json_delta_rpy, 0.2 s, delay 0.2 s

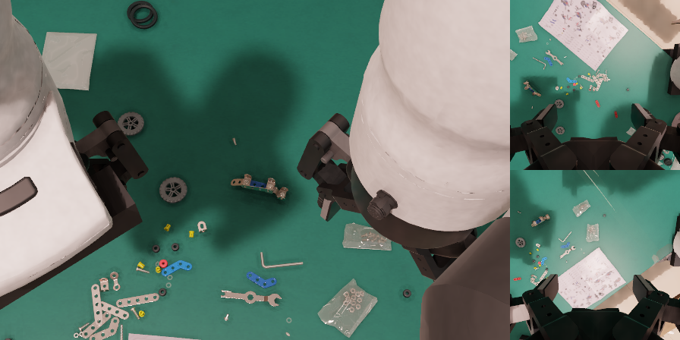R 207 -113 312, 0 0 -100, -64 -77 0, 85. L 206 118 308, 0 1 -100, -61 79 1, 85. Camera 51 -30 764, 42 2 -90, 5 -100 0

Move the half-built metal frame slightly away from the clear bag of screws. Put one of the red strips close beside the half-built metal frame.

{"right": {"position": {"x": 19.6, "y": 9.4, "z": -18.2}, "rotation": {"roll": 0.1, "pitch": -0.1, "yaw": -7.3}, "grip": 0.50}, "left": {"position": {"x": 11.7, "y": 11.6, "z": -24.9}, "rotation": {"roll": 0.0, "pitch": 0.0, "yaw": 3.0}, "grip": 0.48}}
